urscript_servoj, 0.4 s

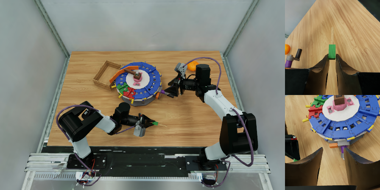R joints 7 86 56 -3 -57 -20, 351 -118 174, 33 89 -32, 90 -39 -16, 47. L joints -44 102 26 57 51 57, 195 -38 61, -11 -97 -21, -73 22 -64, 14. Camera -142 -3 941, 50 2 -86, 2 -100 -2
servoj([0.1192, 1.4927, 0.9687, -0.0577, -0.9972, -0.3495]) # right
rq_move(120) # right
servoj([-0.7717, 1.7818, 0.4476, 0.9910, 0.8901, 1.0029]) # left
rq_move(215) # left

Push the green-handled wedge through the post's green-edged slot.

servoj([0.1071, 1.5294, 1.0352, -0.0099, -0.9214, -0.4250]) # right
rq_move(118) # right
servoj([-0.7598, 1.7295, 0.4257, 0.9881, 0.8547, 0.9447]) # left
rq_move(255) # left
